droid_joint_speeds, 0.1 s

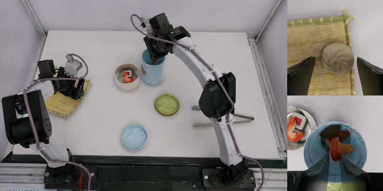R joints 32 132 131 -53 0 0, 475 -13 161, 51 31 -80, 52 -85 0, 15. L joints 14 96 51 -11 29 35, 373 335 52, 60 -34 -72, -49 -87 1, 72. Camera -175 13 945, 50 2 -87, 2 -100 0

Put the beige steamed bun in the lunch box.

[0.00, 0.03, -0.02, -0.01, 0.00, 0.00, 0.87, 0.00, 0.03, -0.02, 0.04, 0.00, 0.00, 0.17]
